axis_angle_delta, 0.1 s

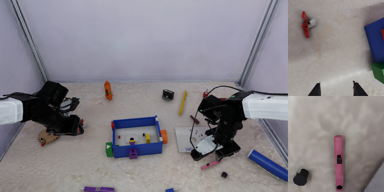R 213 -246 70, 0 0 -100, 93 37 0, 31. L 291 267 111, 37 -25 -89, -18 -96 20, 40. Camera -169 10 665, 77 0 -64, 0 -100 0

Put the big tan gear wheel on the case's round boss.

right position: 0.0 0.0 0.0; gripper: 3.0
left position: -0.4 2.9 -1.6; rotation: 0.10 0.30 0.95 15.2; gripper: 3.8
